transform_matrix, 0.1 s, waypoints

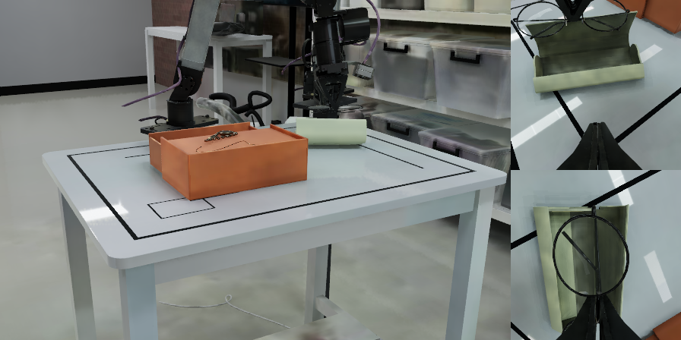R 294 -91 99, 27 -9 -96, 67 -70 25, 3. L 193 5 76, 52 -72 -46, -81 -58 0, 0. Camera 1053 -1210 357, -64 71 -30, 74 67 0
right matrix: 0.693 0.670 0.266 0.294 0.710 -0.699 -0.089 -0.091 0.126 0.250 -0.960 0.099; gripper: 0.003
left matrix: 0.266 -0.814 0.517 0.193 -0.376 -0.581 -0.722 0.005 0.888 -0.002 -0.460 0.076; gripper: 0.000

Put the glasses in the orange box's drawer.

right matrix: 0.705 0.663 0.251 0.289 0.700 -0.708 -0.092 -0.094 0.117 0.241 -0.963 0.113; gripper: 0.000
left matrix: 0.266 -0.815 0.515 0.194 -0.374 -0.579 -0.724 0.005 0.889 0.000 -0.459 0.076
